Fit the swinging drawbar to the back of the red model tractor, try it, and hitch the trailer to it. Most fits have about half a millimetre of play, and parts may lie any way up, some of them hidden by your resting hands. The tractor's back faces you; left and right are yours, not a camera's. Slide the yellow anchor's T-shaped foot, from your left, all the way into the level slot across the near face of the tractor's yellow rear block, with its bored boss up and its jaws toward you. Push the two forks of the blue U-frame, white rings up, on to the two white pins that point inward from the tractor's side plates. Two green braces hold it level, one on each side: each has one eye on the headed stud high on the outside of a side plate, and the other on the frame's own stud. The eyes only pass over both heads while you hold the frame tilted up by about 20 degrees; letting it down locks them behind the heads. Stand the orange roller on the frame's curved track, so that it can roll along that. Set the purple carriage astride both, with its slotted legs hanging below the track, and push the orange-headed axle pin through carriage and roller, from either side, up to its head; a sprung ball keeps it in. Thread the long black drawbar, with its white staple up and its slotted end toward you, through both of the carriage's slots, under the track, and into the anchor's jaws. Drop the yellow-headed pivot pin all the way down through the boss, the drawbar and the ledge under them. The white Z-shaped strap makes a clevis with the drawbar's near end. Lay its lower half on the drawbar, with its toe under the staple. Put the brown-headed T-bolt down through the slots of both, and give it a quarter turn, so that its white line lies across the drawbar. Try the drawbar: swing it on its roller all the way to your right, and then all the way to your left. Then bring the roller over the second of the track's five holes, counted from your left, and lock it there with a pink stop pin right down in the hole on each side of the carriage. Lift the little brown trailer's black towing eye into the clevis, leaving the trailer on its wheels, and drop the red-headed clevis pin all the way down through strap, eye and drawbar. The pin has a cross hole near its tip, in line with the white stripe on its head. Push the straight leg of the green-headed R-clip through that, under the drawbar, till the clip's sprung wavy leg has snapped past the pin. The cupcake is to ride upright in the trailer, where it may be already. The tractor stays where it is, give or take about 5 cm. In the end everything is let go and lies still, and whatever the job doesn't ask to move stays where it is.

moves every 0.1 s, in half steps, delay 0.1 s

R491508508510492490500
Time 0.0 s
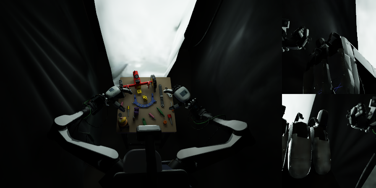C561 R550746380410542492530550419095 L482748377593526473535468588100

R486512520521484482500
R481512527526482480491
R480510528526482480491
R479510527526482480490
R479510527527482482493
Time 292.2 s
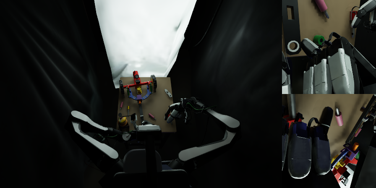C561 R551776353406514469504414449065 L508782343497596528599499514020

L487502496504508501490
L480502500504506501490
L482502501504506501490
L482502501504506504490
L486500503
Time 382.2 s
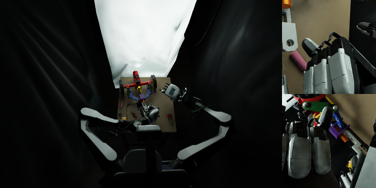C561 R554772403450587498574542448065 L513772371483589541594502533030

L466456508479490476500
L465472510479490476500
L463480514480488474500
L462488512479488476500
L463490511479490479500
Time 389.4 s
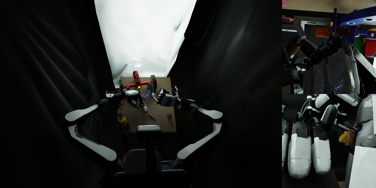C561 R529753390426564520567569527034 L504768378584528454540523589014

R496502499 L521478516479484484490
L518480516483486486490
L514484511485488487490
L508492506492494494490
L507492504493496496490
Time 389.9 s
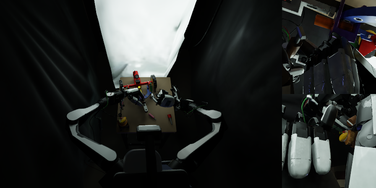C561 R529753390426565520567568528034 L507765381590514460535531589014

L508490506492494494490
L510488510489492491490
L511488509489492491490
L510490507492494494490
L506494503496496496490
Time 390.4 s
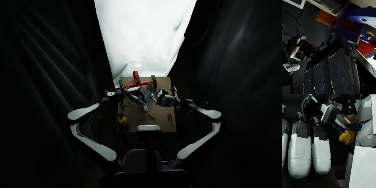C561 R529753390426565520567568528034 L509763382593505464532537587014

L503498503
hold
hold
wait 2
R482506484500502500500
R464512471501506499500
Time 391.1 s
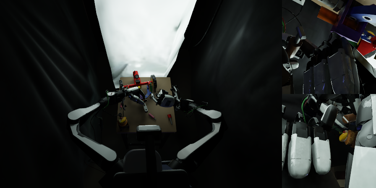C561 R527753390427564523568568527034 L509762382593504464532536588014

R449516460
R451516458
R459512467
R475508480
R479512490499502501500
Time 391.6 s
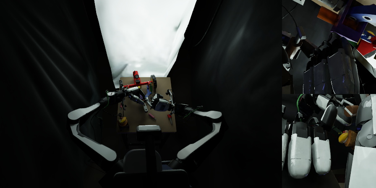C561 R519755383427565522568568527034 L509762382593504465532536588014

R482516498
R480518497
R482518496500500500500
R489512497
R489512500
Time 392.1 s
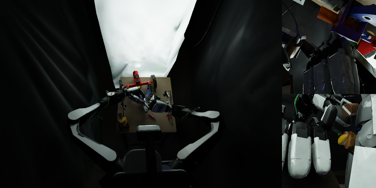C561 R515757382427564524568568527034 L509762382593504465532537588014

R489510503
R487510504
R487508504
R490506501
R493504499
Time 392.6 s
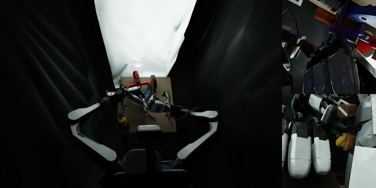C561 R514759383427564524568568526034 L509763383594505465531537588014

R496504499500500500468
R496504499500500500468 L501498499
R499502499500500500480
R499502499500500500489
R499502499500500500489
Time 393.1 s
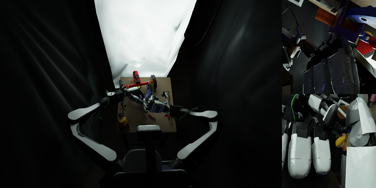C561 R513759383427564524568568526014 L509763383594505465531537588014

R499500499500500500489
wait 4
L501498499500502500519
L501498499500502500519
L501498499500500500516
L500500500500500500510
L500500500500500500507
L500500500500500500505
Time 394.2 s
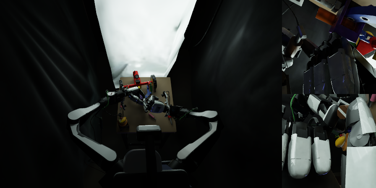C561 R513759383427564524568568527014 L509762382593505464531537588023

L500500500500500500505
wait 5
L470500510
L440502516
L446502516
L445506509501488510505
L445506498500480514505
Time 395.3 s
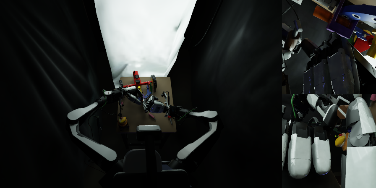C561 R513760383427564524569568526014 L502762383594505466530537588025

R500486480494500486490 L444504477497474517508
R500474460489502472490 L442502467496468521507
R503462452490506467490 L444500460493466524509
R507458459493512467490 L445496458494466525508
R507470470493516467490 L445496461493468527510
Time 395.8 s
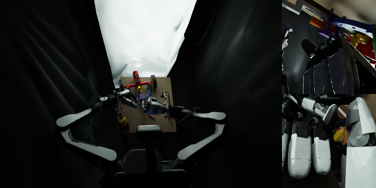C561 R512756376443579520582554519014 L493763376597518486505544590030

R506474477493520467490 L445496461491468525509
R503484489493522467490 L448494461486466522510
R500486494495524469490 L447498457486472525508
R494490497495526472490 L463496474491480514507
R489492494493524473490 L482496493499490507505
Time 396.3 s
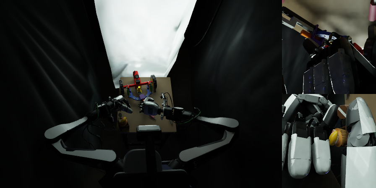C561 R513754374473594522596528496014 L483762367594534505477551583037

R487494493493524473490 L487500501501498504505
R486492494496524473490 L493502501
R484500496496524473490 L493502501
R483504503499524473490 L493502501
R484522518500524475490 L494502503
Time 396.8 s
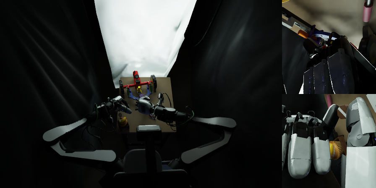C561 R513754375499598521596507473014 L483762367594535505477550583037

R484532524500522480490 L496502501
R486532522500516486490
R487530518500512492490
R489528517501510496490
R491524514503508497490
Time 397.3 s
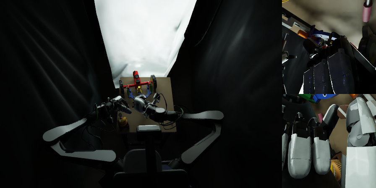C561 R512760380511597520591498459014 L483762367593535505476550583038

R491520511503506497490
R494516508501506496490
R494516508501506496490
R494514508501506499490
R497516508501506499490
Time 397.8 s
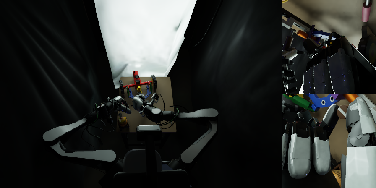C561 R511764383514597521588497453014 L482762367593535505476550583038

R497512508
R497508503
R497504500
hold
hold
